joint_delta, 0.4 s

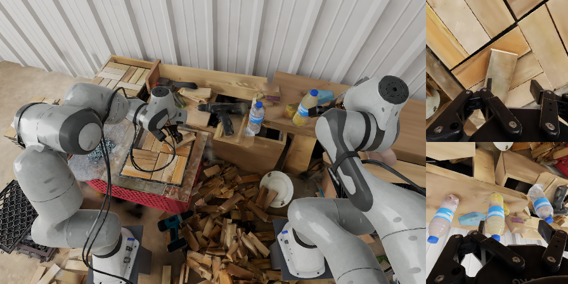R joints -5 -63 -6 -161 -2 126 -6, 348 -441 398, 47 0 -88, 1 100 0, 87. L joints -4 21 -20 -129 14 148 17, 490 157 62, 0 0 -100, 77 64 0, 64. Camera -173 -32 1104, 52 -1 -86, -4 -100 -2

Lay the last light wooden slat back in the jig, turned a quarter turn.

R500500500500500500500501 L489508489510512496524499
